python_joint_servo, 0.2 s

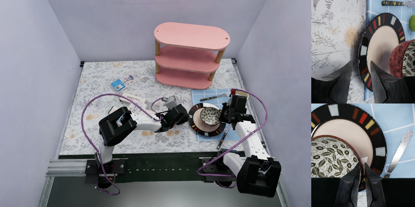R joints -9 57 33 -29 -3 9, 243 -328 90, 61 -5 -79, -25 -96 -13, 7. L joints -63 112 63 12 -21 -69, 264 -135 59, 66 -49 -57, 1 -75 66, 31. Camera -184 27 957, 51 1 -86, -1 -100 -2
right.servo_j([-0.155, 0.991, 0.578, -0.504, -0.053, 0.158])
right.gripper.move(0.007)
left.servo_j([-1.092, 1.959, 1.098, 0.207, -0.369, -1.197])
left.gripper.move(0.031)

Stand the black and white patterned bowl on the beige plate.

right.servo_j([-0.129, 1.006, 0.462, -0.314, -0.038, 0.204])
right.gripper.move(0.000)
left.gripper.move(0.030)
